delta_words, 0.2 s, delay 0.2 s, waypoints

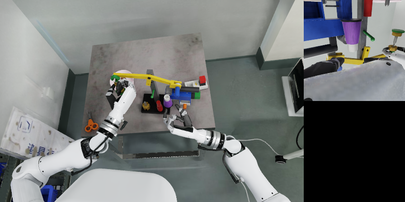R -40 756 359, -38 -5 92, -92 -1 -38, 34, tips -39 123 190, -45 174 208, -50 121 152, -70 125 143, -91 130 136. L -237 697 451, -35 16 92, 93 -3 36, 30, tips 21 96 202, 22 161 214, 33 118 159, 55 122 155, 77 127 151. Camera 908, -13 88 46, 99 15 0

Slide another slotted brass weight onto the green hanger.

R right 0 tipaway 0 open 4t500502500i500498500r500500500 L left 3 down 9 away 2 tipaway 0 close 30t500500500i500500500
